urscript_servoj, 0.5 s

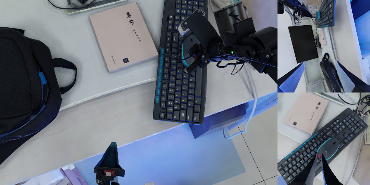R joints 8 113 100 -44 -10 -15, 501 -227 158, 51 23 -83, 40 -92 -1, 14. L joints -47 71 30 24 -21 89, 309 70 184, 86 -41 -30, -25 17 -95, 85. Camera 234 35 795, 31 -12 -94, -36 -93 0
servoj([0.1383, 1.9649, 1.7465, -0.7663, -0.1774, -0.2588]) # right
rq_move(216) # right
servoj([-0.8140, 1.2316, 0.5316, 0.4266, -0.3672, 1.5507]) # left
rq_move(8) # left

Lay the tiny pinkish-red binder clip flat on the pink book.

servoj([0.2316, 2.1291, 1.9310, -0.7562, -0.1109, -0.1601]) # right
rq_move(255) # right
rq_move(7) # left
